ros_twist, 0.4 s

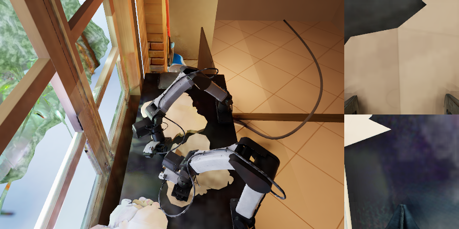R 318 10 15, -27 44 -86, 84 -33 -43, 0. L 232 178 15, 10 -4 -99, -32 -95 1, 76. Camera 256 606 936, 3 -69 -72, -100 -4 0

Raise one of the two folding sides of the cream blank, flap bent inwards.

right_twist: {linear: {x: -0.067, y: 0.020, z: 0.041}, angular: {x: -0.06, y: -0.20, z: 0.00}}
right_gripper: {position: 0.000}
left_twist: {linear: {x: 0.000, y: 0.000, z: 0.000}, angular: {x: 0.00, y: 0.00, z: 0.00}}
left_gripper: {position: 0.076}
